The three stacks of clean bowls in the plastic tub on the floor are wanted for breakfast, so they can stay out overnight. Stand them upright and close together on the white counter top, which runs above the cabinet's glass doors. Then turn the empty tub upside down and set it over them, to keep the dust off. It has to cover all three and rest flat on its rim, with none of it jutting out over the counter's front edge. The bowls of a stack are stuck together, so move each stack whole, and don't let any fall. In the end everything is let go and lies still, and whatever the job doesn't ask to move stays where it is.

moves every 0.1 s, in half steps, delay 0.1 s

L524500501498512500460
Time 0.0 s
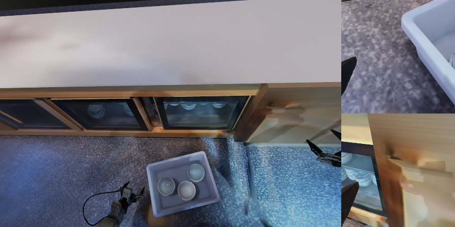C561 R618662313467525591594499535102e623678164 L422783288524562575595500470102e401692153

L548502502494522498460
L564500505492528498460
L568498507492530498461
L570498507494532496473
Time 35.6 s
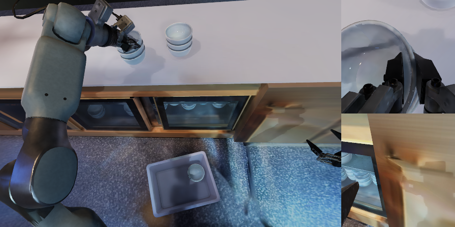C561 R618662313467525591594499535102e623678164 L457619395536573558565525428011e428581263

L504494540
L506498540
L503494532
L503494524
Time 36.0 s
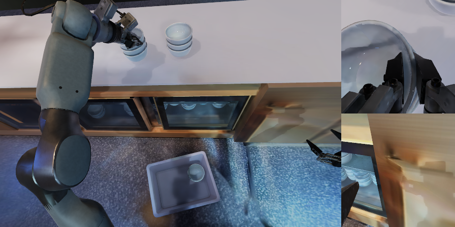C561 R618662313467525591594499535102e623678164 L458621402536573558565525428011e431585270

L501496518
L501498514
L501498514
L501504512
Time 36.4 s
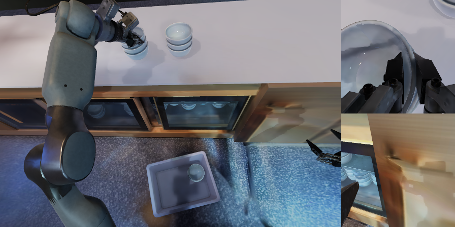C561 R618662313467525591594499535102e623678164 L459622405536572559565526429011e432588273

L501506512
L500508510
L498508506
L498506504
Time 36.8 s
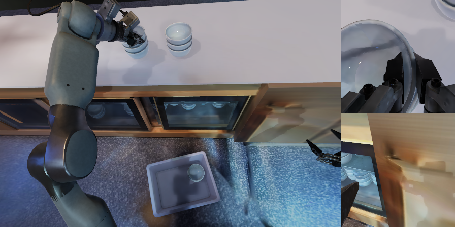C561 R618662313467525591594499535102e623678164 L459623407536572560565527429011e432589274

L498504502
L498506502
L498506502
L498504502
L498504502
L498504500
L496504500498498500524
L496504500498498500524
L496500498500498500520
L492498496500498498506
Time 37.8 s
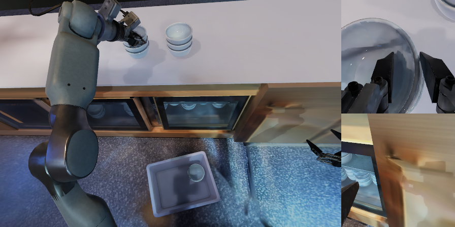C561 R618662313467525591594499535102e623678164 L459623407536572560565527429028e432589274

L487470483
L481444473
L486444455500498502500
L495466438498500504500
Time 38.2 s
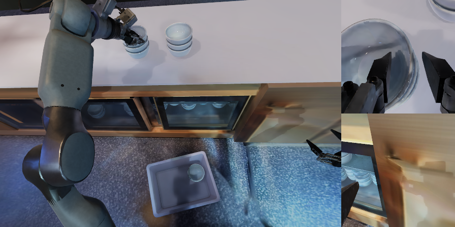C561 R618662313467525591594499535102e623678164 L458617402536572560565526429033e432586270

L503488436494502502500
L505510440494502502500
L511528439494502504500
L517536435494502504500
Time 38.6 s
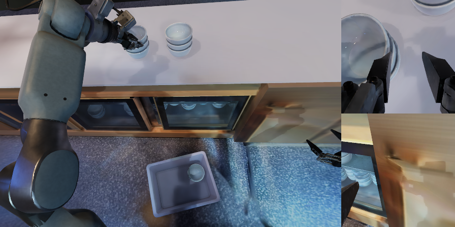C561 R618662313467525591594499535102e623678164 L460614391535574558563527427033e430578259

L519540435494502502500
L521542435494504500500
L521544439496504502500
L521546441496502502500
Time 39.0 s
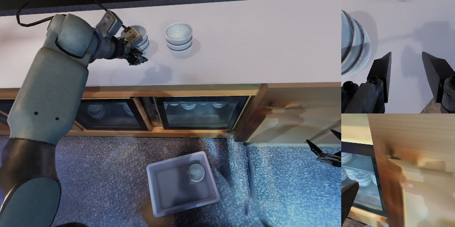C561 R618662313467525591594499535102e623678164 L464621378534576555560528425033e427573248

L523548439
L521548441494502500500
L522552445
L522552449496502500500
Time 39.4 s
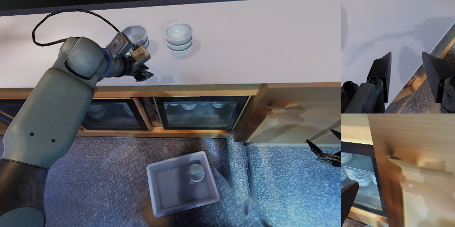C561 R618662313467525591594499535102e623678164 L468630367533577554559527424033e425570238

L520556447
L520556451496502500500
L520560453
L520560457
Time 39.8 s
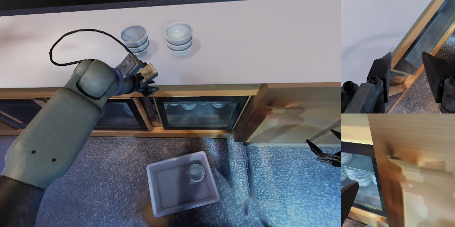C561 R618662313467525591594499535102e623678164 L473640358534578552557527423033e424569232

L520564457496500500500
L520566459
L518566461496500502500
L518566463
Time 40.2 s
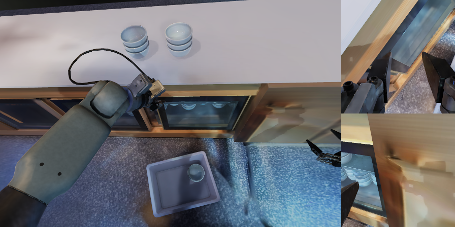C561 R618662313467525591594499535102e623678164 L477652350533579552556528422033e423568229

L520566463496502500500
L518568463e486506511
L519568467494500500500e485508517
L520572465494500500500
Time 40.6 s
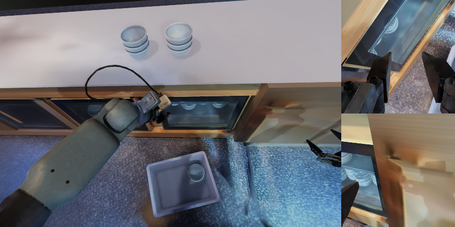C561 R618662313467525591594499535102e623678164 L481664344533580551555528421033e422569230

L521570467
L519572467494500502500
L519572467494500502500e488512535
L519570469e480516539
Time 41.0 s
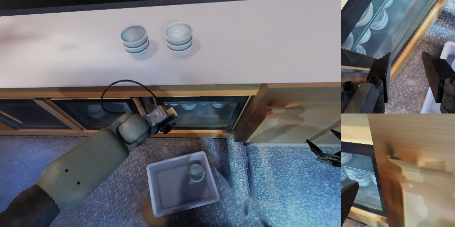C561 R618662313467525591594499535102e623678164 L486677338533580550554527420033e422570234

L518572465494500500500
L521572467
L517572469496500502500
L517574467e496520550
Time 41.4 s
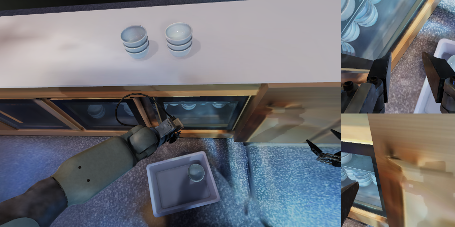C561 R618662313467525591594499535102e623678164 L490690333532581549553527420033e421572241

L517574467494500502500e491526556
L521572467494502500500
L519570471
L517574469
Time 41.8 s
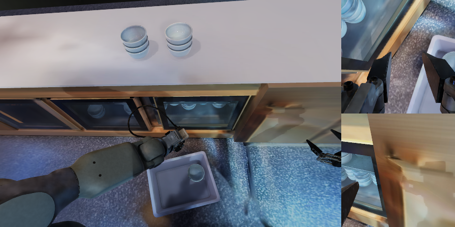C561 R618662313467525591594499535102e623678164 L495703328532581548552527419033e422576251

L515576467e507536566
L515574467494500502500e501544570
L518574465494500502500
L519572469
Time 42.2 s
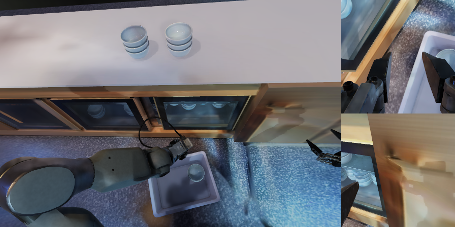C561 R618662313467525591594499535102e623678164 L499716322532582548552527419033e425582263

L517574467e511554570
L515574467e501566572
L518574465
L519574467
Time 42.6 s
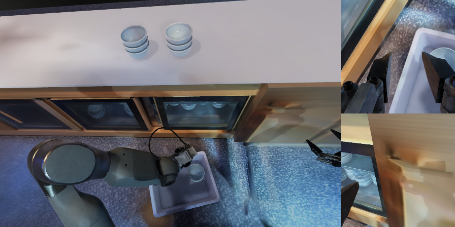C561 R618662313467525591594499535102e623678164 L503729317532582548552527419033e428592276

L517574469e513576563
L515574471e501588564
L517574469
L517574469
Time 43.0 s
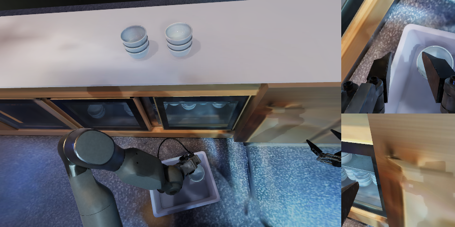C561 R618662313467525591594499535102e623678164 L507742311532582547551527419033e432606288

L515572471e508594548
L513574471e494606544
L515576469494498502500
L517576469
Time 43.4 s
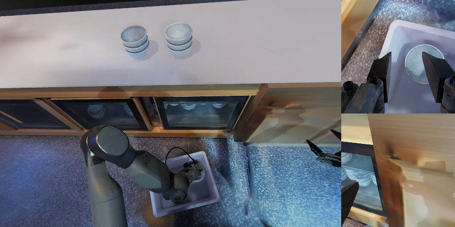C561 R618662313467525591594499535102e623678164 L512755305532582547551526418033e435623296

L517572475e503606524
L513574473e489618521
L509572472
L505550482
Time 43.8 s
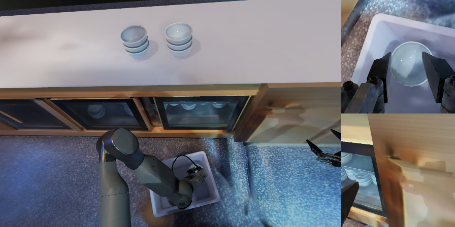C561 R618662313467525591594499535102e623678164 L516767300532583546551526418033e437641301

L503540486e490564500
L502540490e484568499
L501542484
L500534490
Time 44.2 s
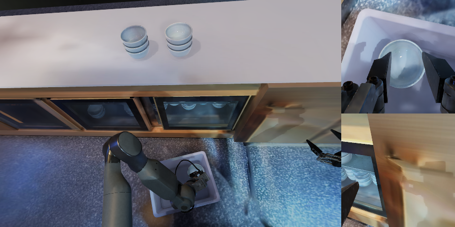C561 R618662313467525591594499535102e623678164 L518774297532583546551526418033e437653301

L500528492
L496524494e496534496
L496522494e492534496
L496524494
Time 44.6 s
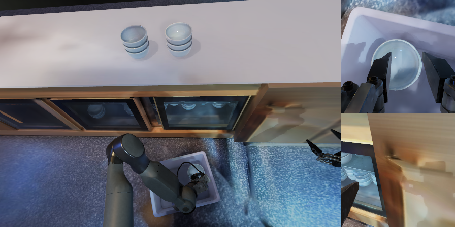C561 R618662313467525591594499535102e623678164 L520778296532583546551526418033e438658301

L496522494
L496522494
L494516496
L492512498
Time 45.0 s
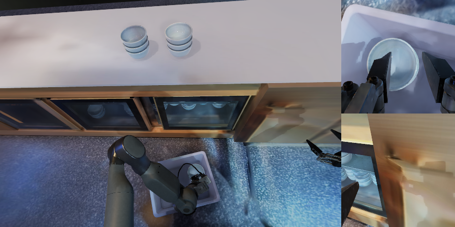C561 R618662313467525591594499535102e623678164 L520780295532583546551525418033e438661301

L492510500
L492510500
L492508498
L492508498
L492508498
L492510498
L492510498
L494508498
L496506498
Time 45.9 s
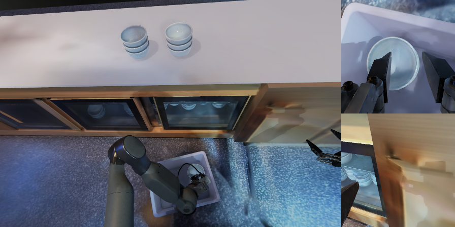C561 R618662313467525591594499535102e623678164 L520781295531583546552526418033e438662301

L496506498
L496504500
L496504500
L496504500
L496504500
L496504498
L496504498
L498502498
L498502500
hold
L500530504
L502558508
L500572510
L501572512
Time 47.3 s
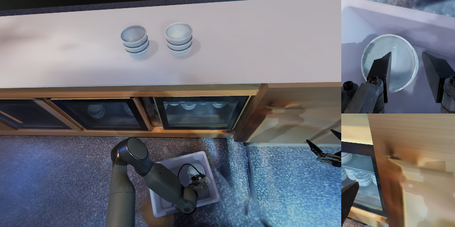C561 R618662313467525591594499535102e623678164 L520789295531583545551525418033e440667300

L501572514
L501572514
L501566512
L500556510
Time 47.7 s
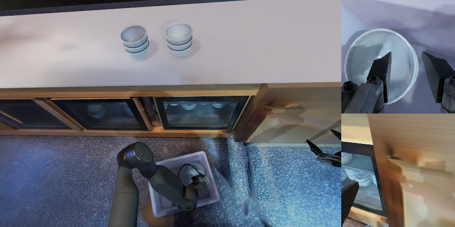C561 R618662313467525591594499535102e623678164 L521802298531584545551525418033e443675298

L502546508
L500526506
L500520504
L502522504
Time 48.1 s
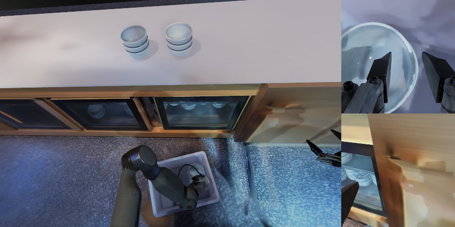C561 R618662313467525591594499535102e623678164 L522810299531584545551525418033e446680297

L500522504
L498518504
L498516504
L500516504
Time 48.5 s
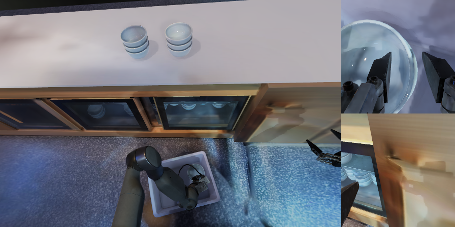C561 R618662313467525591594499535102e623678164 L522814299531584545551525418033e451680297

L500516504
L500516502
L498510502
L498504502
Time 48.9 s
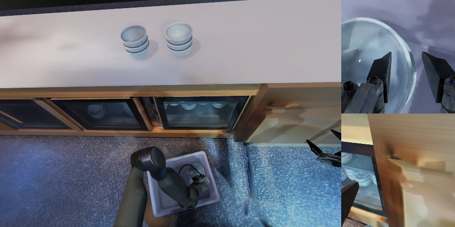C561 R618662313467525591594499535102e623678164 L522816299531584545551525418033e455680297

hold
hold
hold
L500500500500500500467
L498500500500500502467
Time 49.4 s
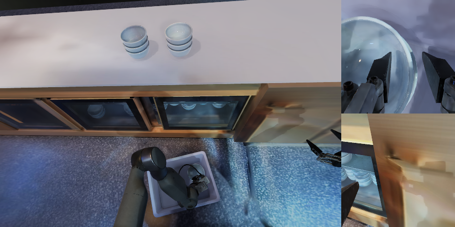C561 R618662313467525591594499535102e623678164 L522817300531584546551526418033e456680297

L498500500500500502477
L500500500500500500491
L500500500500500500491
L500500500500500500491
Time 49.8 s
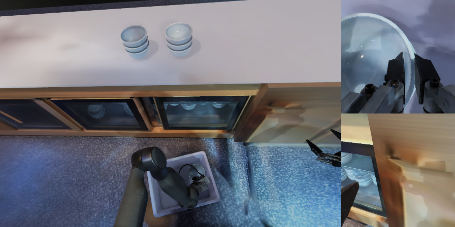C561 R618662313467525591594499535102e623678164 L522817300530584546551526418009e456680297

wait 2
L500498500
L500496500
L500484500
L500474500
L500454504e458486508
L502440504e448480508
L504420502
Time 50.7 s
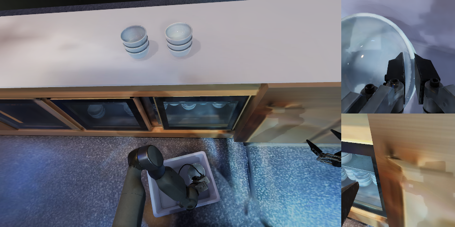C561 R618662313467525591594499535102e623678164 L521811299530584545551526418009e452677298

L510406502
L506396504
L506392502e452442510
L506396502e448450504
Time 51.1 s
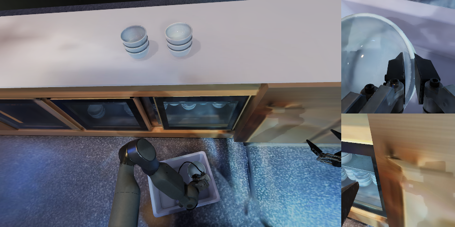C561 R618662313467525591594499535102e623678164 L521794299529584545551526418009e446666300

L508402500
L508440500
L506474502
L500496502
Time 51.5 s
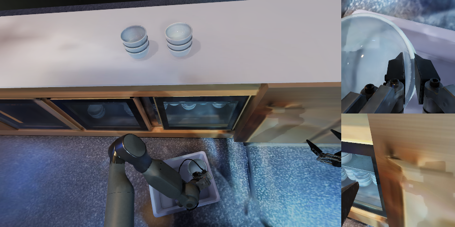C561 R618662313467525591594499535102e623678164 L522780299530584545551526418009e439658301

L500496504
L500496504
L500496504
L500496504
L500496504
L502498502
hold
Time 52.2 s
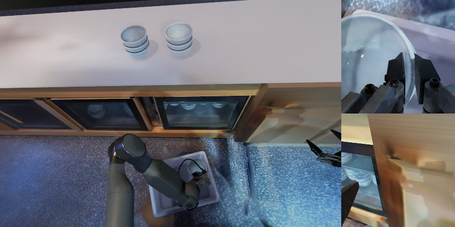C561 R618662313467525591594499535102e623678164 L522779299530584545551526418009e439657301

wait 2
L498480504500506500491
L492460508500510500491
L487432519502514500491
L483416519502516500491e429430487
L479398523502516500491e415418476
